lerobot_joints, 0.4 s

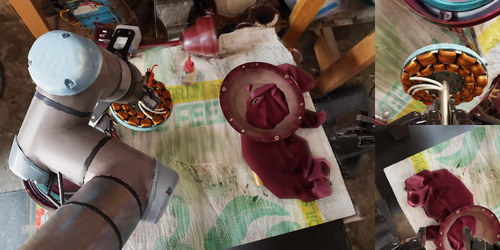R joints 60 -117 129 -108 -77 -9, 369 -289 212, 20 14 -97, 31 93 20, 56. L joints 56 -80 121 -155 -92 13, 544 84 127, 33 -27 -91, 72 69 5, 15. Camera 243 56 714, 33 -9 -94, -12 -99 5
{"right_j1.pos": 59.9, "right_j2.pos": -117.4, "right_j3.pos": 129.4, "right_j4.pos": -107.5, "right_j5.pos": -76.9, "right_j6.pos": -9.3, "right_grip.pos": 64, "left_j1.pos": 56.2, "left_j2.pos": -80.2, "left_j3.pos": 120.8, "left_j4.pos": -155.2, "left_j5.pos": -92.2, "left_j6.pos": 13.2, "left_grip.pos": 17}

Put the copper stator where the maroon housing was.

{"right_j1.pos": 59.9, "right_j2.pos": -117.4, "right_j3.pos": 129.4, "right_j4.pos": -107.5, "right_j5.pos": -76.9, "right_j6.pos": -9.3, "right_grip.pos": 65, "left_j1.pos": 53.9, "left_j2.pos": -82.4, "left_j3.pos": 121.6, "left_j4.pos": -153.8, "left_j5.pos": -91.2, "left_j6.pos": 11.0, "left_grip.pos": 0}
